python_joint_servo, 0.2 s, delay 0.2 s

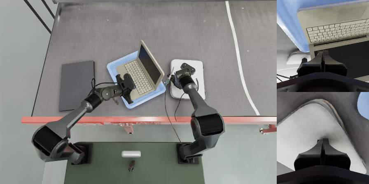R joints 10 102 -71 -14 56 54, 368 -280 50, 17 -18 -97, 63 78 -4, 0. L joints -35 94 -62 -40 23 66, 335 -7 120, 41 -58 -70, 89 42 18, 0. Camera 28 -36 897, 34 0 -94, -1 -100 -1
right.servo_j([0.166, 1.778, -1.245, -0.245, 0.982, 0.946])
right.gripper.move(0.000)
left.servo_j([-0.617, 1.634, -1.077, -0.691, 0.398, 1.155])
left.gripper.move(0.000)

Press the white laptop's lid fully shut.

right.servo_j([0.166, 1.767, -1.250, -0.244, 0.976, 0.946])
left.servo_j([-0.617, 1.630, -1.081, -0.681, 0.397, 1.141])
